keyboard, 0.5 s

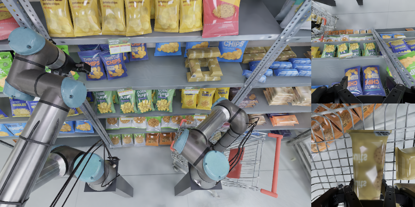R 368 1600 483, -30 93 -21, 85 16 -51, 59. L -343 569 521, 1 89 45, -100 1 1, 88. Camera 877, 1 85 53, 100 -1 0

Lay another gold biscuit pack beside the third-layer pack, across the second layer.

R> x1
